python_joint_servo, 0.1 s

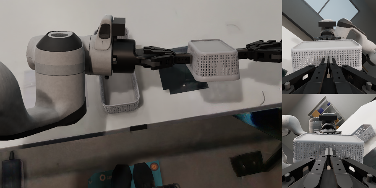R joints -72 73 69 -94 19 105 -113, 619 -240 184, -3 100 -5, 73 -2 -68, 1. L joints 13 41 -30 -99 -79 110 48, 614 -115 185, -7 -100 -5, -74 2 67, 1. Camera 170 6 863, 47 -3 -88, -6 -100 0
right.servo_j([-1.255, 1.274, 1.206, -1.649, 0.337, 1.831, -1.976])
right.gripper.move(0.001)
left.servo_j([0.228, 0.723, -0.517, -1.731, -1.380, 1.921, 0.840])
left.gripper.move(0.001)

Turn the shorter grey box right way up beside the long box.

right.servo_j([-1.283, 1.249, 1.197, -1.759, 0.435, 1.892, -1.795])
right.gripper.move(0.000)
left.servo_j([0.245, 0.703, -0.551, -1.809, -1.504, 1.944, 0.677])
left.gripper.move(0.000)
